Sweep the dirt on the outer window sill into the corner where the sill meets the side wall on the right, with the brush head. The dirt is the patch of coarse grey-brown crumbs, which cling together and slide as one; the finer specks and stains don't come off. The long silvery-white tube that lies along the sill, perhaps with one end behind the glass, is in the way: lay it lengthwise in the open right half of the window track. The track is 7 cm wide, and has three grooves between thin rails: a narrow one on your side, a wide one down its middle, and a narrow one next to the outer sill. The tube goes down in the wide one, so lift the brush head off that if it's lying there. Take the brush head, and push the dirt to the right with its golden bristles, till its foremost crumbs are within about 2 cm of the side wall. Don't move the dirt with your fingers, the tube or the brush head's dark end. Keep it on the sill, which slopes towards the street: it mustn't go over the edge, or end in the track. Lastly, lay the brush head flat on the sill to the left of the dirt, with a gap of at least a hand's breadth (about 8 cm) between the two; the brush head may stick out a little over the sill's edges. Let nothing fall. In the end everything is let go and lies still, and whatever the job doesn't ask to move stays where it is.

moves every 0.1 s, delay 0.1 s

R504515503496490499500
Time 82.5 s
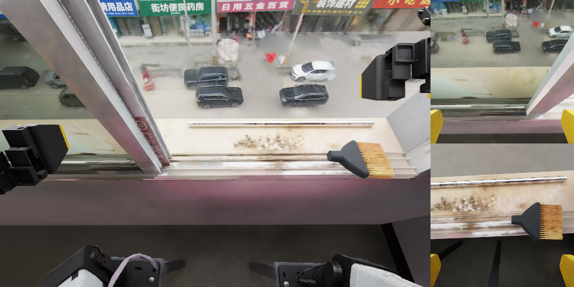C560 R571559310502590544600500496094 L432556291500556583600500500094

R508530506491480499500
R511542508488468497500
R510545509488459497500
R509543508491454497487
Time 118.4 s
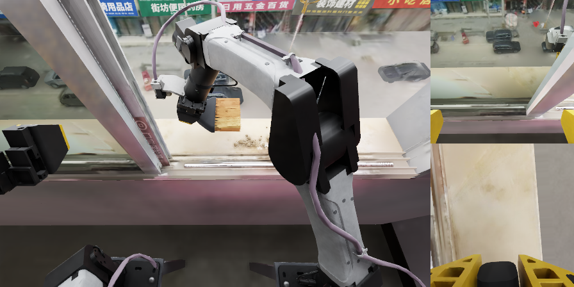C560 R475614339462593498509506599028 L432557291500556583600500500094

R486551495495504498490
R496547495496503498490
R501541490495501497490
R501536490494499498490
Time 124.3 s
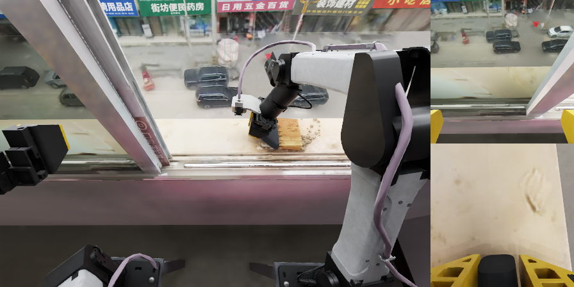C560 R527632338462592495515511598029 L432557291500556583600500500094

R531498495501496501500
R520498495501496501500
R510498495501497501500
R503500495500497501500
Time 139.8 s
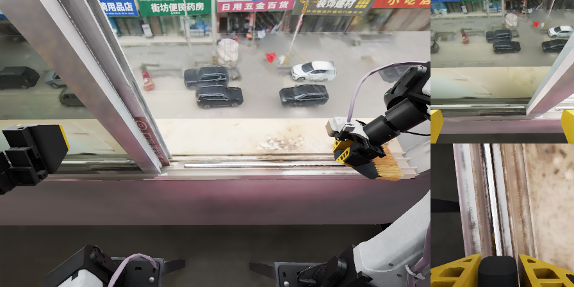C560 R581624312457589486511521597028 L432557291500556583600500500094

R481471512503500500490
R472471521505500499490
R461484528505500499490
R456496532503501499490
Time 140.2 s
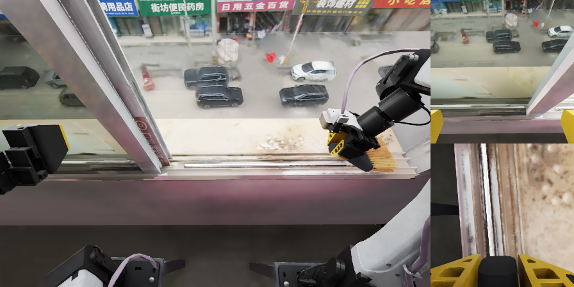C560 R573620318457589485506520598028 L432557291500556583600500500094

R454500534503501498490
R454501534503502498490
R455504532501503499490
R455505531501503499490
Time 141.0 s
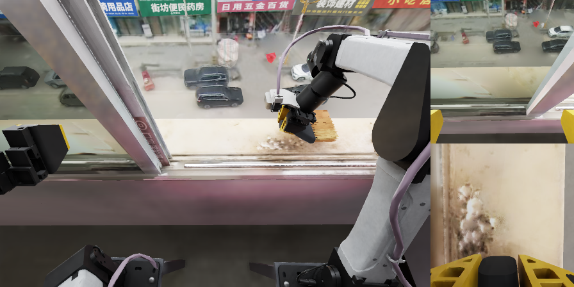C560 R546625337461592491500510599028 L432557291500556583600500500094

R501533490494504499490
R502529486494503499490
R502519489495503499490
R502512490496503499490
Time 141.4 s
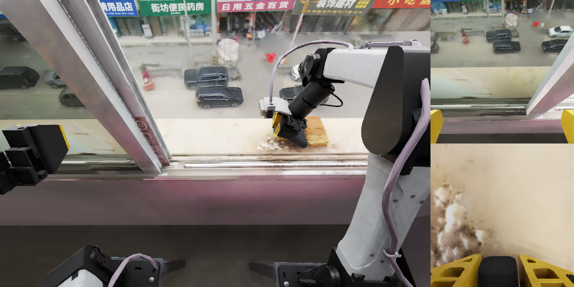C560 R545632337461592490501512599028 L432557291500556583600500500094

R504506493498503499490
R506500497500503499490
R506500497
R506500497
R506500497
R506500497
R506500497
R506500497
R504500496
R504500496
R504500496
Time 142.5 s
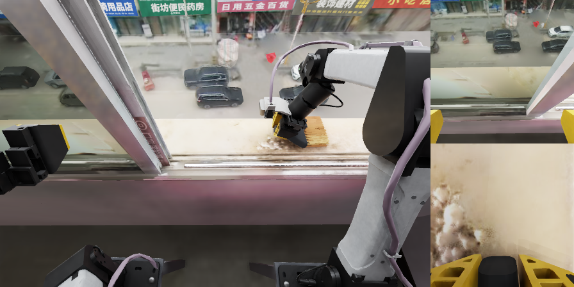C560 R545632338461592491502511599028 L432557291500556583600500500094

R504501496
R504500496
R504500496
R503500496
R504500496
R504501496
R504500496
R504500496499501499527
R504501496499501499527
R503500496499501499521
R503498499
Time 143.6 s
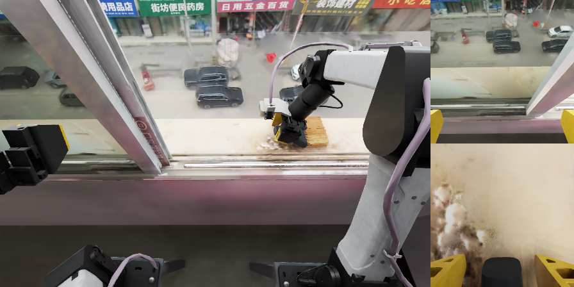C560 R545633337461592491503511599053 L432557291500556583600500500094

R504498499
R503498499
R508478504503501498500
R512458509505501497500
R514440510507501497500
R515428514510500496500
R521428507511500490511
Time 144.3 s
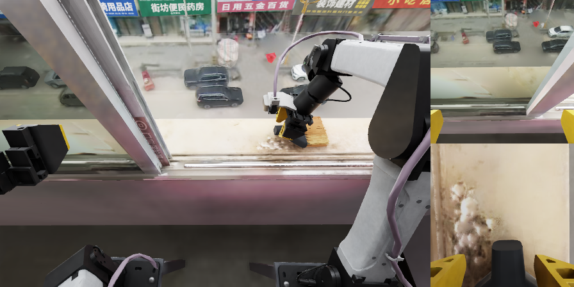C560 R547621337463593491504511599053 L432557291500556583600500500094

R528433501513501483511
R532445492512500477517
R535454486511499473512
R538458484510499471517
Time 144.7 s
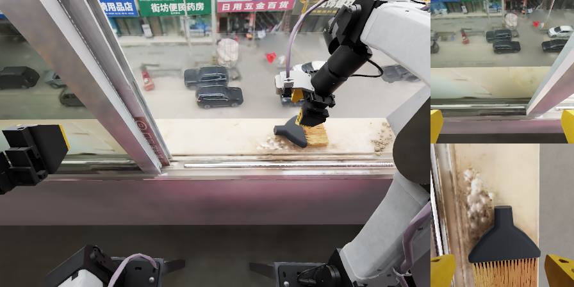C560 R555602337480598505504496600075 L432557291500556583600500500094

R540462482509500470512
R536468484507500473513
R531473486506499476508
R521484490503499483500
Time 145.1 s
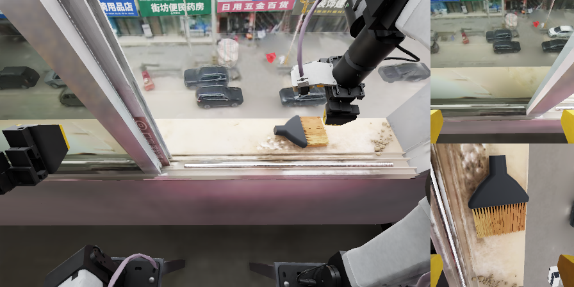C560 R566592333505599515504485599094 L432557291500556583600500500094

R512491492500498489500
R505496495499498494500
R501497496499498496500
R500497496499498497500
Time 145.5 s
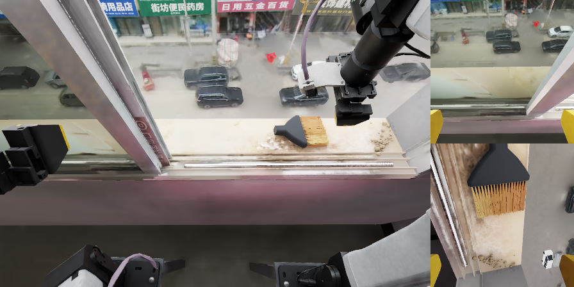C560 R569590332512598516503484599094 L432557291500556583600500500094

R499497496499498497500
R499497497499498498500
R499497497499498498500
R499497497499498498500
R499497497499498498500
R499497497499498498500
R499497497499498498500
R499497498
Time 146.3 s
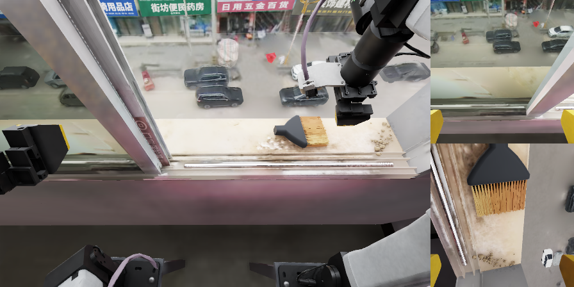C560 R569590332512598516503484599094 L432557291500556583600500500094

R499497498
R500497499
R500497499
R500497499
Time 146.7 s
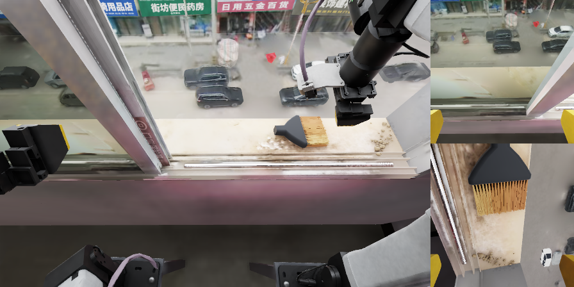C560 R569590331513598515501484599094 L432557291500556583600500500094

R500497499
R499497499
R499497500
R500497500
R500497500
R500497500
R500497500
R500497500
R500497500
R500497500
R500497500
R500498501
hold
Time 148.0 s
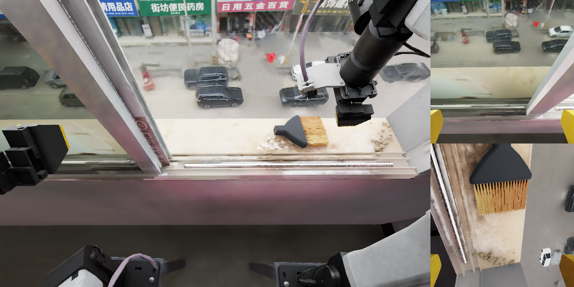C560 R568590331514598515501484599094 L432557291500556583600500500094

hold
hold
hold
hold
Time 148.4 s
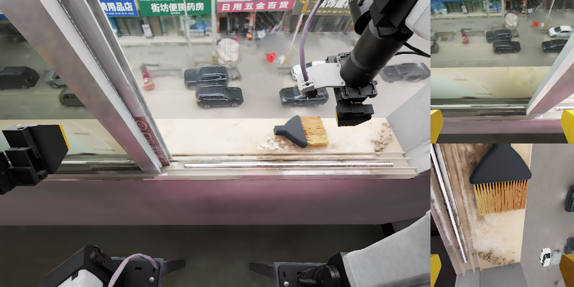C560 R568590331514598515501484599094 L432557291500556583600500500094

done
